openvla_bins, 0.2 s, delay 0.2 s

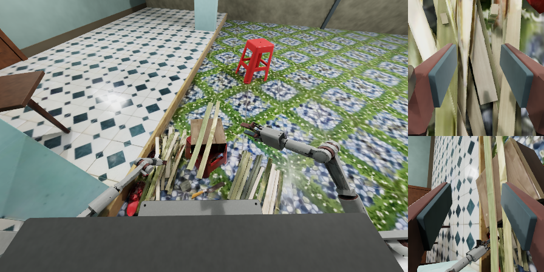R 203 -38 690, -55 -32 77, 48 63 61, 45. L -309 194 1036, 11 19 98, 99 9 -13, 40. Base. Camera 1093, 2 -61 -79

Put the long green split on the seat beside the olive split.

128 128 128 128 128 128 150 120 140 129 127 126 129 135 128 128 128
